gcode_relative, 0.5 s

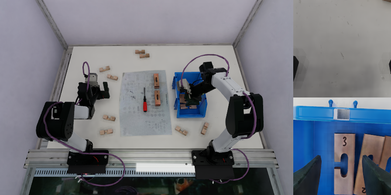R 275 -191 87, -5 66 -75, 100 7 -1, 40. L 379 286 47, 92 -6 -38, -5 -100 4, 87. Camera -173 1 948, 48 2 -88, 1 -100 -2

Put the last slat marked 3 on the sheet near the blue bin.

T1 G91 G1 X-1.9 Y-0.5 Z-28.1 A0.3 B0.4 C-1.0 S39.7
